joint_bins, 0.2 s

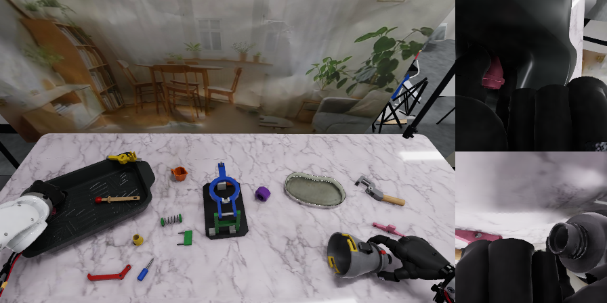R joints -101 -21 53 -66 -35 -31 -42, 334 -424 25, 1 67 -75, -100 1 -1, 59, tips -34 -111 190, -18 -193 203, -24 -135 99, -2 -129 88, 10 -129 84. L joints 43 -29 -1 -66 52 20 -10, 476 544 16, -9 29 -95, 95 30 0, 20, tips -12 140 197, 0 163 186, -23 135 90, -9 132 79, 7 126 76. Camera 96 -11 705, 68 0 -73, 0 -100 1

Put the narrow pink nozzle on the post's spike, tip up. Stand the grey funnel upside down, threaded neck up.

115 147 130 100 129 153 125 118 128 128 128 128 128 128 128 128 128 128 128 128 128 128 128 121 141 127 108 131 125 117 19 128 128 128 128 128 128 128 128 128 128 128 128 128 128 128
